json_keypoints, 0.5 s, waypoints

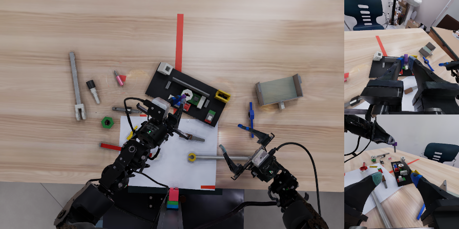R 245 -143 111, 65 76 -3, 76 -65 0, 69. L 336 0 160, 75 -55 -36, -48 -84 27, 9. Camera 222 20 1209, 7 0 -100, 4 -100 0
{"right": {"points": [167.9, -235.1, 113.9, 211.2, -114.6, 110.9, 279.5, -172.3, 110.6]}, "left": {"points": [245.9, 65.9, 203.3, 329.6, -11.8, 164.0, 343.3, 12.1, 156.3]}}

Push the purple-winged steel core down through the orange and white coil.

{"right": {"points": [165.9, -235.4, 112.6, 207.5, -114.1, 109.0, 277.2, -171.7, 108.4]}, "left": {"points": [254.4, 37.1, 162.1, 350.4, -21.9, 119.6, 358.8, -3.8, 118.1]}}
